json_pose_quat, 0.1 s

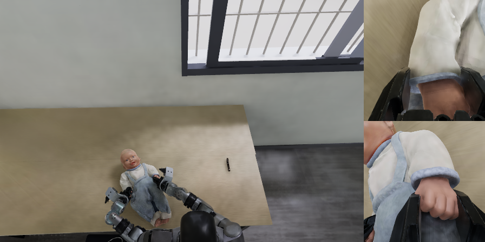R 316 205 93, 53 57 -63, 3 -75 -66, 28. L 250 360 75, 67 1 -75, 63 -55 55, 44. Camera -82 45 1227, 57 2 -82, 1 -100 -1
{"right": {"position": [0.316, 0.205, 0.093], "rotation": [0.343, -0.898, 0.082, -0.262], "gripper": 0.028}, "left": {"position": [0.250, 0.360, 0.075], "rotation": [0.164, 0.821, 0.445, 0.317], "gripper": 0.044}}

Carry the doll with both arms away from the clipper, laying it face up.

{"right": {"position": [0.322, 0.208, 0.090], "rotation": [0.356, -0.886, 0.091, -0.283], "gripper": 0.000}, "left": {"position": [0.256, 0.366, 0.078], "rotation": [0.177, 0.810, 0.438, 0.348], "gripper": 0.001}}
